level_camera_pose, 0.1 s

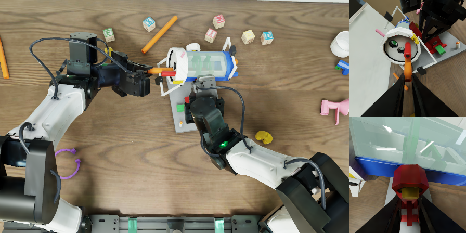R 93 755 327, -12 49 86, 99 -2 15, 27. L -46 695 358, 82 44 36, -6 69 -72, 15. Camera 856, 3 95 32, 100 -4 0
R523689332488549586599498515027 L489674339582544536494569428015

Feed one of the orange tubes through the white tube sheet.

R523689332488549586599498515000 L493676340582545535495567426000
